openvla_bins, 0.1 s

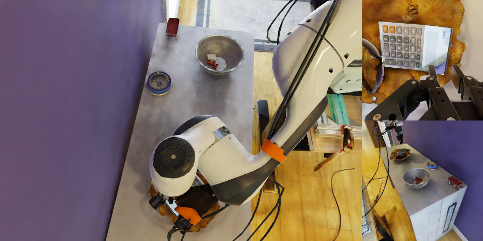R -26 205 743, -4 42 91, -73 60 -31, 27. Camera 899, 0 -45 -89

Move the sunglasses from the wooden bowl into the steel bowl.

136 121 132 130 124 127 76
